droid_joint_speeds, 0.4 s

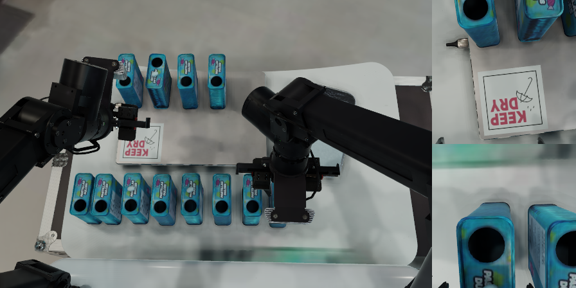R joints 43 106 73 -66 -9 -136, 197 -87 116, -26 0 -96, 3 100 -1, 44. L joints -18 75 51 -36 -8 -10, 312 224 180, 46 -4 -89, -10 -100 -1, 51. Camera 0 1 872, 36 5 -93, 3 -100 -4

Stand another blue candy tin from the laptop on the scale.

[-0.25, 0.13, 0.35, 0.14, -0.35, 1.56, 0.50, 0.00, 0.00, 0.00, 0.00, 0.00, 0.00, 0.42]
